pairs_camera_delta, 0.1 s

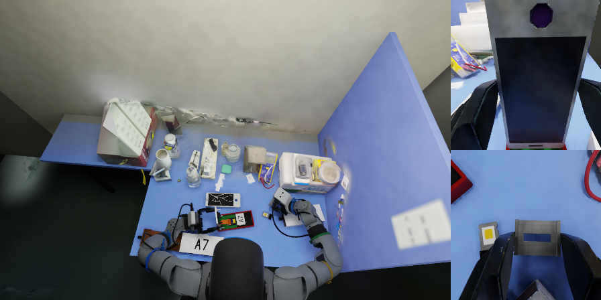R 218 235 992, -50 8 86, 59 -70 40, 37. L -35 276 905, 99 -17 -1, 14 87 -48, 64. Camera 1026, 2 -50 -87

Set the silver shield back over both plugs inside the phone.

R: position x=-17 y=+2 z=-6 rotation rx=+0.5 ry=-2.1 rz=-3.5 grip=-6 | L: position x=+0 y=+0 z=+0 grip=-11
